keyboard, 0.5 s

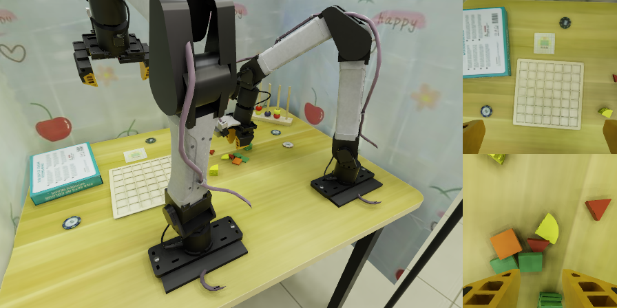R 13 420 691, -22 98 -2, -61 -12 78, 33. L -250 163 552, -25 88 40, 87 2 50, 94. Camera 474, 0 56 83, 100 0 0

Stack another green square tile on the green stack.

R> d7 f33 s2 k2 l5 z6
